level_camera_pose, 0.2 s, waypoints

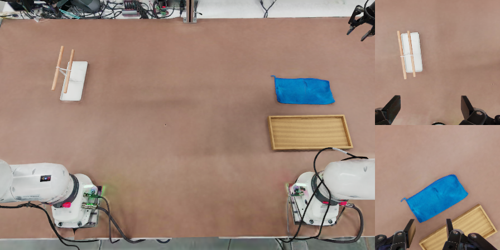R 639 675 599, -1 100 1, 86 1 -52, 47. L -463 554 583, -1 100 -2, 100 0 -9, 84. Camera 1049, 0 94 33, 100 0 0
R660669400499600501586501448047 L384639396499600498600500491084

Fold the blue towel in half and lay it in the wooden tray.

R659677395501600502579500439048
